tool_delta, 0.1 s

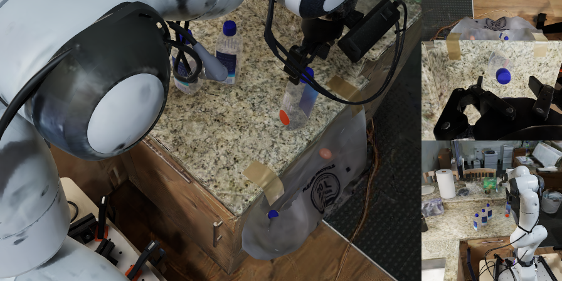R 197 663 553, 0 100 0, -69 0 -72, 88. Camera 854, 0 86 50, 100 0 0

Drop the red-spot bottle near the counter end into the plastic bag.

R502499500500501501501
